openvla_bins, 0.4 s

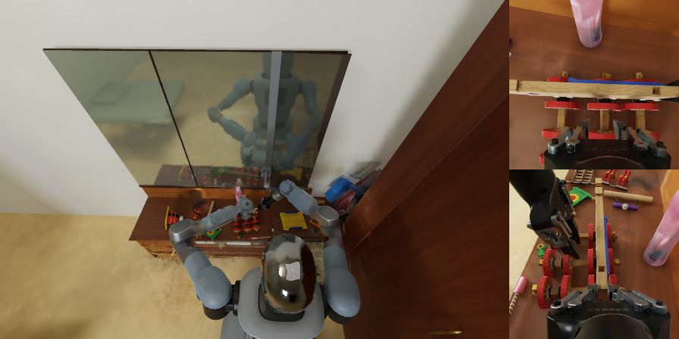R 15 281 1409, -64 57 52, -13 -74 66, 14. L -65 335 1388, -3 44 90, 99 -11 9, 35. Camera 1340, 0 -66 -75

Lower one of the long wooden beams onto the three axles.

128 128 128 128 128 128 0 128 136 142 128 128 128 84
